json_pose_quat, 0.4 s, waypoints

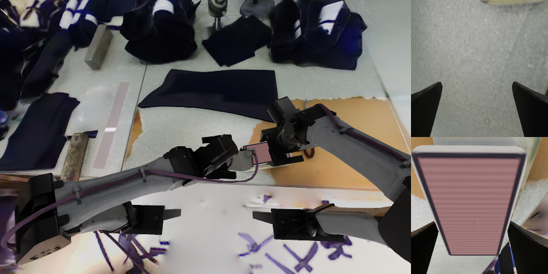R 239 -184 71, 3 -4 -100, -98 -19 -2, 84. L 218 5 107, 43 -41 -80, -90 -12 -42, 87. Camera 41 7 695, 38 6 -92, 2 -100 -6
{"right": {"position": [0.239, -0.184, 0.071], "rotation": [0.007, 0.772, -0.635, 0.026], "gripper": 0.084}, "left": {"position": [0.218, 0.005, 0.107], "rotation": [0.001, -0.679, 0.665, -0.313], "gripper": 0.087}}

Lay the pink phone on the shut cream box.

{"right": {"position": [0.230, -0.189, 0.058], "rotation": [0.028, 0.772, -0.634, 0.023], "gripper": 0.069}, "left": {"position": [0.219, 0.004, 0.109], "rotation": [0.001, -0.678, 0.664, -0.315]}}
